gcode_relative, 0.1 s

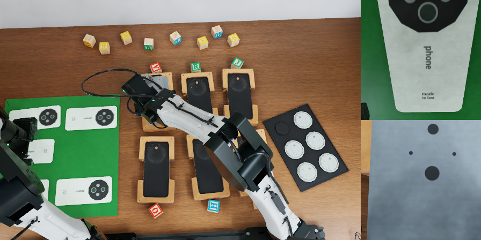R 428 87 39, 53 2 -85, 5 -100 1, 80. L 283 456 51, -1 -1 -100, 100 0 -1, 91. Camera 17 32 916, 36 -2 -93, -4 -100 0

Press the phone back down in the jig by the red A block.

T1 G91 G1 X1.5 Y-2.2 Z0.1 A-0.3 B-0.2 C-0.4 S79.0
T2 G91 G1 X0.0 Y0.0 Z0.0 A-0.1 B-0.1 C0.2 S90.0
